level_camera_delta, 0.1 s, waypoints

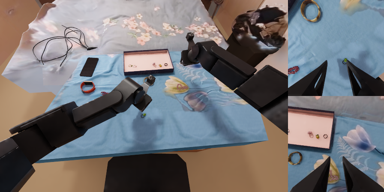R 220 442 484, -12 85 52, 98 0 22, 32. L -11 484 255, 18 96 21, 75 0 -66, 52. Base. Camera 550, 0 86 51, 100 0 0

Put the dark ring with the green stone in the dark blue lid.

R500500500499500500501 L505523468497509503501
